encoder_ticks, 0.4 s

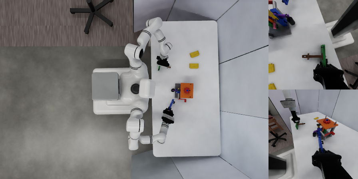R joints -6 104 -95 -89 -104 -67 102, 278 -158 82, 30 64 -70, 91 -42 0, 10. L joints -29 -71 149 96 113 53 -122, 223 255 21, -1 -14 -99, -96 27 -2, 10. Camera -17 -50 2007, 0 3 -100, 100 -2 0
1978,3226,969,1031,869,1288,3212,10,1720,1237,3748,3145,3339,2648,660,10

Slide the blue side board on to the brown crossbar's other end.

1889,3284,882,774,759,1300,3317,0,1720,1237,3748,3145,3339,2648,660,0
